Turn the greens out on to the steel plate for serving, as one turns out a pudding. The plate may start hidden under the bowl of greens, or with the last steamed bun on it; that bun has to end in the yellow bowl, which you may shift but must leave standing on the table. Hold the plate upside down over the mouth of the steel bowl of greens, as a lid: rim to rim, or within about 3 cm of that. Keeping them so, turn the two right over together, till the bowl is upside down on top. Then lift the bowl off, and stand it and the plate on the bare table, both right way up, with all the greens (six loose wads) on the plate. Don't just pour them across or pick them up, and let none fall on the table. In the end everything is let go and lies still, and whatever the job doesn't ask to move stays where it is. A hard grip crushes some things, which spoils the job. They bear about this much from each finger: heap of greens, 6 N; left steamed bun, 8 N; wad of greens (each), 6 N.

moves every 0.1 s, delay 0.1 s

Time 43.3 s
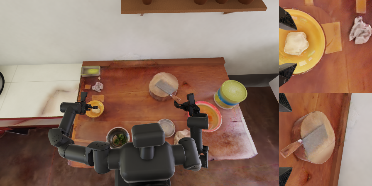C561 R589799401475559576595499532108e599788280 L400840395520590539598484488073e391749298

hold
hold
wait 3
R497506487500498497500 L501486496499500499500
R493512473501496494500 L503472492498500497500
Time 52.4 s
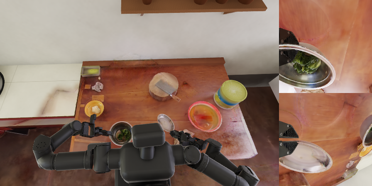C561 R567821337434559547509444582008e635731246 L449827331564576506576435508011e381723276

R502476503491493514493 L513489507
R502477503491493514493 L513489507500502500490
R500476502491493514493 L513489507
R500477502490493513493 L513489509
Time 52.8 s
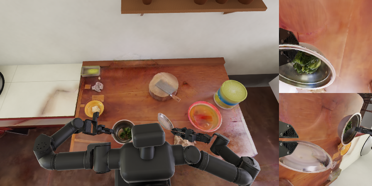C561 R567810337418547532511458590007e640729257 L454823334564576504576435507011e381726277

R498476502489493514493 L512489509
R498477502489493513493 L513489507500502499490
R497478500488493513493 L513489507
R496478501488494513493 L512490509
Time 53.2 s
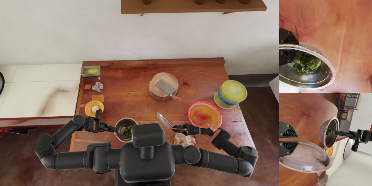C561 R566799338407533516508476597007e643728269 L459819337565576503576435505011e381729279

R495479501488493512493 L512489509
R495478501488493512493 L513489508500502500490
R494477501487494512493 L513489508
R494478501486494511493 L512489509
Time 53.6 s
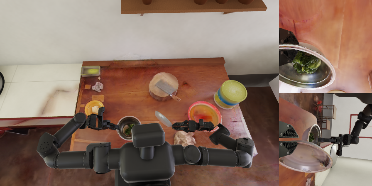C561 R564789339401516502501495600007e643727280 L465815340565576502576435504011e382734281

R492477502486493511493 L511489508501501499490
R491476503487493511493 L512489508
R490477503486494511493 L513488508
R489477504486494510493 L512488508500501500490
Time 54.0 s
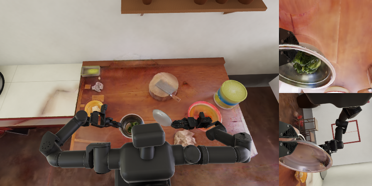C561 R561780339400499491491517598007e643727286 L470811343565576502576435503011e384738284

R488477504486494509493 L512488507
R488477505485494509493 L512488507
R487478504485494509493 L511489508500501500490
R486479504485494509493 L512488507
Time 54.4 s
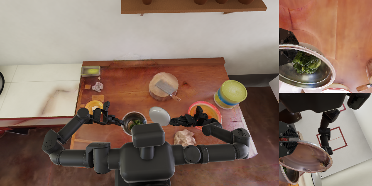C561 R556771340403482484479537591007e642726291 L474806346565576501576435502011e385741287

R485481505485494508493 L512487507500502499490
R485483505484494507493 L511487507
R486485505484494507493 L510487507
R487488505484494507493 L509487507
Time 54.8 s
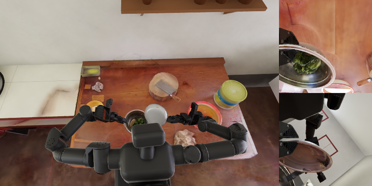C561 R550764342407467483466554577007e641726298 L479801349566576500576434501011e387745291

R488491506483494506493 L510486506500501500490
R489493506483494506493 L510485505
R490494506483494505493 L509485506500502499490
R490496506482494504493 L508485505
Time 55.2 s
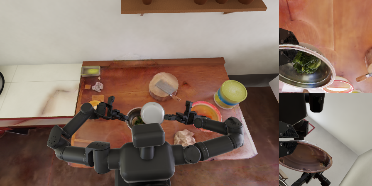C561 R545759345412455485455568558007e638725306 L483795351566575499575434500011e389746295

R491497507482494504493 L507484505
R492498507483494503493 L506483505
R493499508482495502493 L506483504500502500490
R494500507484496502493 L504485503
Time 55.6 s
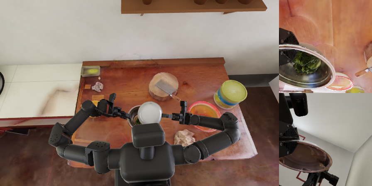C561 R541758347416447491447578534007e635725313 L486788353566575498575434499011e390746299

R497500505490497501493 L502490503
R498500504492497501493 L501492502
R498500505491498501493 L501491501
R497500505492498500493 L501491501
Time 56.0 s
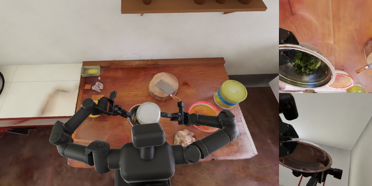C561 R539758349417444496444581518007e634725316 L487784353566575497575434498011e390745301

R498500504492498500493 L501493501
R499500504495499500493 L501495500
R499501504495499500493 L500495500500501500490e498491503
R499500505494499500493 L500494500e498490504
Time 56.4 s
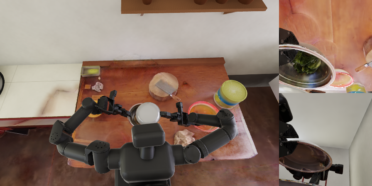C561 R538758350418443499443582508007e633725318 L488781354566575497575434498011e390744302

R499500504495499500493e501503497 L498494501
R500500503e502504496 L499497501
R502500502
hold
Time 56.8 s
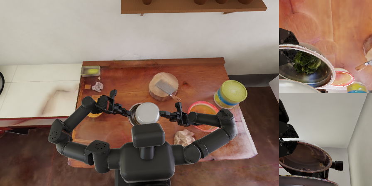C561 R538758351418443501443582502007e632726318 L487780354566575496575434497011e390742302

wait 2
R493508501501500498493 L497501501
R486515502503500497493 L494501501
R483517501504500498493 L493501501
R483517501503501498493 L494500500
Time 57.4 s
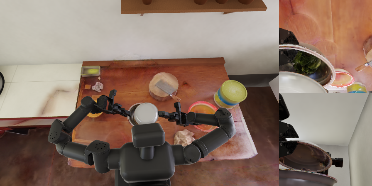C561 R535761352416445499445584505007e631727320 L486780354566575496575434498011e390742302

R486514500502501498493 L495500500
R490510500502500498493 L496500501
R494505501 L498500501e498493500
R497502501 L498500500e498492500
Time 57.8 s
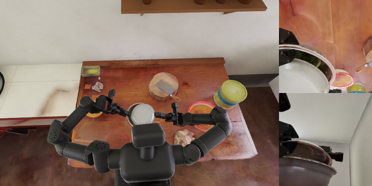C561 R530766352415448498448585508007e628729324 L485780354566575496575434498011e389741301

R499501499504500500493e501506497 L498499501504500501490
R500501498508500500493e502506496 L499499502507501500490
R501499497513501501493 L500497503513501500490
R500499495517502501493 L500496503518501500490
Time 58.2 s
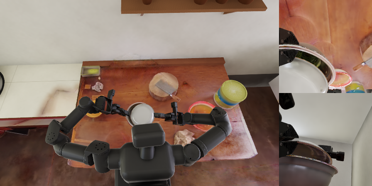C561 R529767351415448493448584515007e628731324 L484780355565576502575435492011e387738299

R500499495519502500493 L500495502519501499490
R500498495519501499493 L500496501518501499490
R500498496519501499493 L500496500518501500490
R500498496519501500493 L501496501519501500490
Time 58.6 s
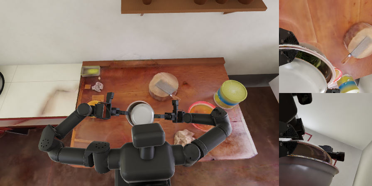C561 R529767348414453481449577539007e628731323 L484778357566571522575439474011e384732289

R499499496519501499493 L500496501519501499490
R499500496519501499493 L500497499518501499490
R500499497519501499493 L500498498518501499490
R500499498519501499493 L501499498517501499490
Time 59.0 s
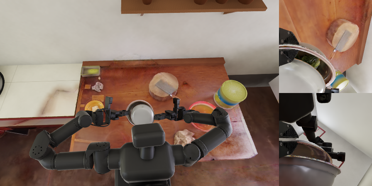C561 R529767346413461469450564559007e629731322 L484775359568561542573448456011e381720278

R500499498519501499493 L500500497517500499490
R500500499519500499493 L501499498517500499490
R500500499519500499493 L501499496517501498490
R500500500520501498493 L501498497517501498490
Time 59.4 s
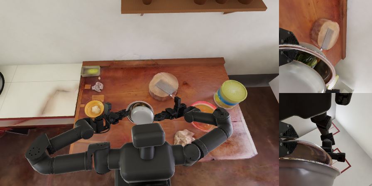C561 R529768345413472460451546574007e630730322 L484773360569546556572462442011e381712271

R501500500520500498493 L500500497516499498490
R500499500519500499493 L501499498517499498490
R500500501519500499493 L501499498517499497490
R501500502519500499493 L499499499517499497490
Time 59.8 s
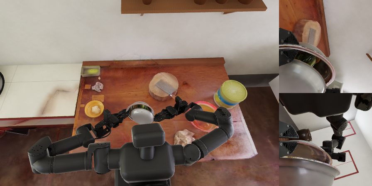C561 R528769344412487454452524584007e630728321 L485771360570526567572478434011e381715271

R501499503520500499493 L499499498517499498490
R500499503520499499493 L499499499517499498490
R500499504519499499493 L499498499517498498490
R501500504519499499493 L499498499518498498490
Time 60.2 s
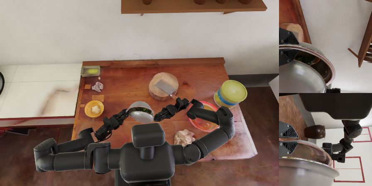C561 R529770344413503451451501587007e631727320 L484769360569506572572495431011e381725273

R501500504519499499493 L500497497518499498490
R501499505520499499493 L499497498518498498490
R501498505520498499493 L499497498518497498490
R501498506519498500493 L499497498518497498490
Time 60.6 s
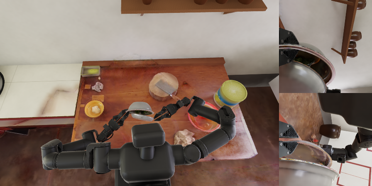C561 R529771345414519452448478583007e632725320 L484766359567484572574512434011e383737276

R501498507519498500493 L500497497519498499490
R501498507519498500493 L499496498519497499490
R500496508520498501493 L499496498518497499490
R500496508519497501493 L499496497518497499490
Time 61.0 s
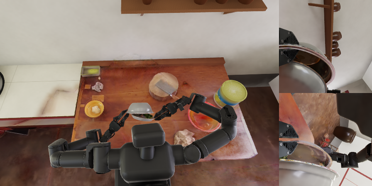C561 R529772347416533456445456571007e632723319 L484764358564463567577529443011e387748280

R500496508519497501493 L499496497519496500490e512525502
R500496508519497501493 L499497497519496500490e513524501
R500495509519497501493 L498497497518495499490
R500495509519496501493 L498497497518495500490
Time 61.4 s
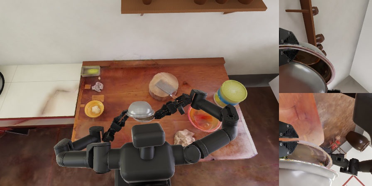C561 R530772350418544463442439554007e632722319 L484762356561445557580543457011e391758282

R500495509519496502493 L499496496518496500490
R500495509519496502493 L499496496518495501490
R500494509519495502494 L499496496519495501490
R499493509518495503494 L499497496519495501490
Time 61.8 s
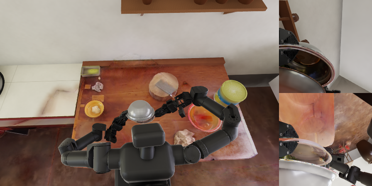C561 R530772353420553471440426531007e632720319 L484761354558432544581553475011e396764284

R498493510518495503494 L500497497518494501490
R498495509518495503494 L499496497518494501490
R498493508518495503494 L499497496519494502490
R498493507518494503494 L500497496519494502490e510511500
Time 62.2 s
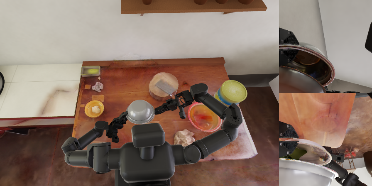C561 R530771357420556479441420508007e632720319 L484760352557424531581558493011e399767286

R497492507518494504494 L500497495518494502490e510512498
R497492507517494504494 L499497496518493502490
R497493508517494504494 L500498495518493502490
R496493508516494504494 L500498495516494502490
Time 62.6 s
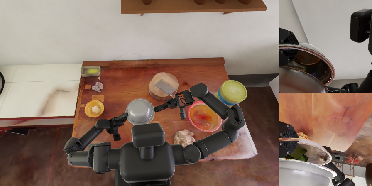C561 R529769361419557489446419478007e633719317 L485759349558420512578559519011e402771287

R497494504510496503494 L500499498510496502490
R497494503509497502494 L500498498510497502490
R498495505512496503494 L501498496513496502490e505506498
R497494504511496503494 L500498497512496502490e506507497
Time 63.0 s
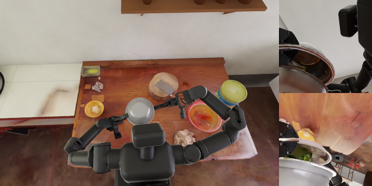C561 R528768364417556494450423460007e634719316 L485758347561421501574558534011e403772287

R497495503509497503494 L499499497510496501490
R497495503509497503494 L500499497509496501490
R499497501505498502494 L500499498505498501490
R499497499
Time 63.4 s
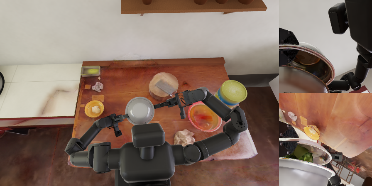C561 R528767365416554497455427448007e635719315 L485758346563423493571554546011e404773287

hold
hold
hold
hold
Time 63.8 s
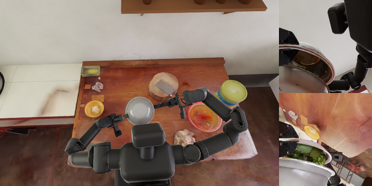C561 R528766365416554497456427447007e635719314 L485758346564423493570554546011e404773287

hold
hold
hold
hold
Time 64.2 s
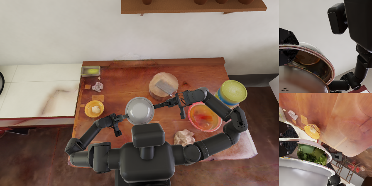C561 R528766365415553497456427447007e635719315 L485758346563423493571554546011e404773287

R501499499496500499494 L500500500497500499490
R502499498492501499494 L500500501494501498490
R503500497487501498494 L500500501489502496490
R505500495483502498494 L500500502486502496490
R504499497483502497494 L500501501484502496490
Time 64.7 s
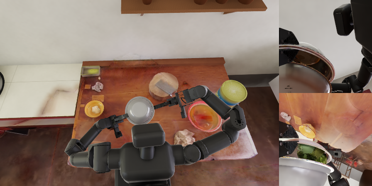C561 R528765363416553490454421460007e633719318 L485757347560420501573556539011e404774285

R504500497483502496494 L499501502484502495490e502504484
R503500498487501497494 L500502500487502496490e504506486
R503502499490501497494 L500500501491501497490
R501501500495501498494 L500496500495501498490
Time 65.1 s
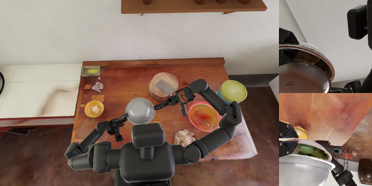C561 R530764362418553480450416479007e630718322 L485758348556419516577558526011e404775280

L500494498
L501487497
L503481497
R501512498500502499494 L493481500497500499490e494494491
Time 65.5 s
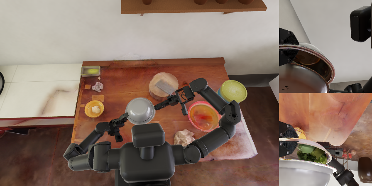C561 R530764362418553480449416482007e630718323 L485754347555418518578558524011e403773278

R502522497500504499494 L484483503493501498490e490490489
R504527494499505499494 L477493505487502496490
R504527494499505500494 L475501505483502495490
R505526495499504500494 L479511505481502496490
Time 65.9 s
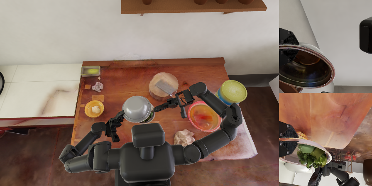C561 R531773361418555485447416484007e632720320 L478748349551419528581557515011e399769274

R505525496499504500494e506502490 L482515504482503496490
R505524497499504500494 L484519503482503495490
R506524497500504499494 L485522504481502496490
R506523498500504499494 L488524503481503496490
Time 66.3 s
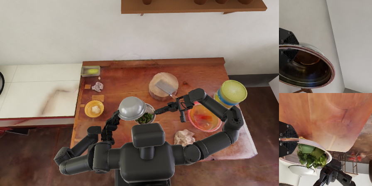C561 R533783361417555490446416488007e634722316 L470754351547425548585552498011e394763270

R507524497499504499494 L489525503481503495490
R507524498499503500494 L490526503481502495490
R508524497499503500494 L491525502481502496490
R508524499499503499494 L492525502481503496490
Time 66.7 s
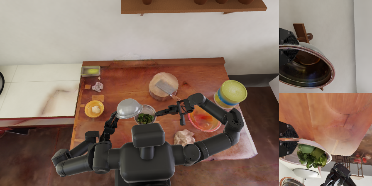C561 R535792360417555494445417490007e635724313 L464763353543438565589543483011e392759268

R508523499499503500494 L493525501482503495490
R508523499499503500494 L493526501482502495490
R509524499499503499494 L493527501481502495490
R509523500 L494526500481503495490
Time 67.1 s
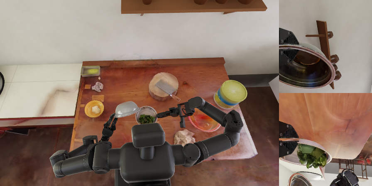C561 R538801361417556498445417493007e636726312 L461774355541454579591530471011e390755267

R509523500499502500494 L496525499482503495490
R508524500499503500494 L496525499482502495490
R508524499 L496525499482502495490
R508523499499502499494 L497525499482502495490
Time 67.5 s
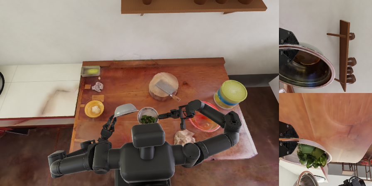C561 R542810362417556500444417495007e636728312 L458785356540474588591515462011e387750267

R508523501 L497524499482502495490
R508524500500502500494 L498525498482502495490
R508524500 L499525498482502495490
R508524498e496504507 L499525498482502495490
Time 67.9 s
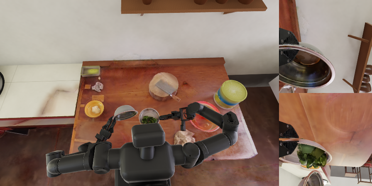C561 R545819363417556503444417496007e635731313 L456796356541496591591497459011e385745267

R508524500499501499494 L499524498482502495490
R508523501 L499524498482502495490
R508523501500501500494 L500522499483502495490
R507524500499501500494 L500522499483501495490
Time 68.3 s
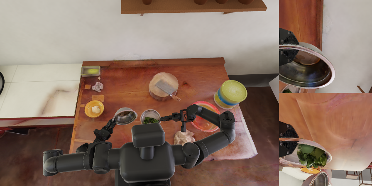C561 R548828363417556504444417497007e633733316 L455807356543518588589479461011e383739268

R507525499 L501522499483501495490
R506524500500501499494 L501521499483502495490
R506524499 L501521500483502495490
R505522498 L501520502483501495490
